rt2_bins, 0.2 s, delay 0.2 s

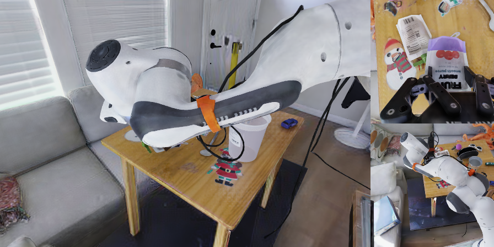R 695 204 49, 13 -51 -85, -94 22 -27, 60. Camera 339 593 429, 48 -70 -52, -83 -56 1

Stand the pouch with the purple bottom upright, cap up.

0 125 128 135 141 108 112 196
